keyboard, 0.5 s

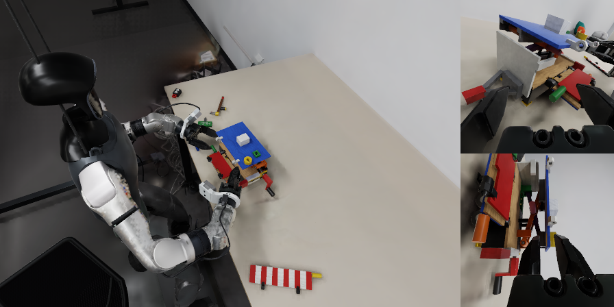R 25 684 496, 24 3 97, 2 -100 2, 15. L -58 724 658, 91 19 -37, -31 -28 -91, 82. Camera 792, 0 77 64, 100 0 0

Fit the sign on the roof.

R> a1 s1
